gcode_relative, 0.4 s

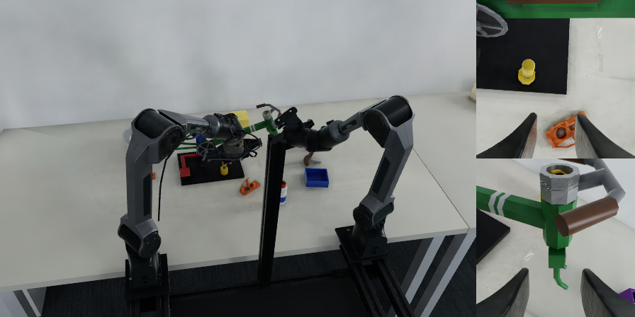R 363 -139 148, 82 26 -51, 43 -86 26, 40. L 297 16 126, 47 -14 -87, 6 -98 19, 29. Camera -688 184 1000, 74 -13 -66, -16 -99 2

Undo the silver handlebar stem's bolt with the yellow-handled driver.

T1 G91 G1 X0.5 Y0.0 Z0.0 A0.0 B0.0 C0.0 S40.3
T2 G91 G1 X17.6 Y5.5 Z-4.1 A4.2 B-1.7 C6.0 S29.9
